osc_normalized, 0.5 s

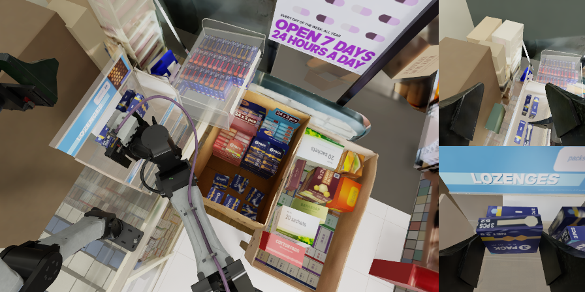R 246 256 593, -2 99 -12, 100 2 -1, 71. L 256 315 875, 94 33 -8, 34 -94 0, 87. Camera 159 -87 1228, 27 13 -95, 43 -90 0

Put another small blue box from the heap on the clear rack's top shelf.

[-0.002, -0.003, -0.002, 0.000, 0.000, 0.000, -0.59, 0.000, 0.000, 0.000, 0.000, 0.000, 0.000, -1.00]
